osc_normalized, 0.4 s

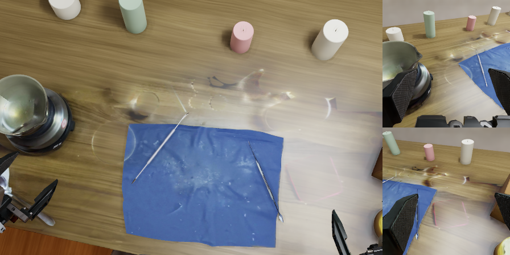R 229 -275 181, 88 38 -29, 38 -92 -6, 82. L 183 272 173, 88 -38 -30, -38 -92 4, 82. Camera 117 -16 973, 24 5 -97, 21 -98 0

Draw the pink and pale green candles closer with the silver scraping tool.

[0.000, 0.000, 0.000, 0.000, 0.000, 0.000, -1.00, 0.235, -0.185, -0.135, 0.076, 0.044, -0.055, -1.00]
